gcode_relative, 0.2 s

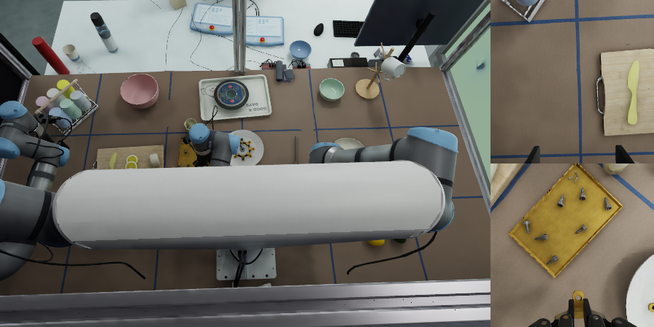R 378 165 109, 0 0 -100, 63 -77 0, 14. L 390 809 215, -13 2 -99, -4 -100 -2, 88. Camera -165 23 1438, 37 -2 -93, -4 -100 1

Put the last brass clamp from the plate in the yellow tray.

T1 G91 G1 X10.2 Y18.1 Z-13.8 A0.0 B0.0 C3.4 S0.3
T2 G91 G1 X0.0 Y0.0 Z0.0 A0.0 B0.0 C0.0 S87.7
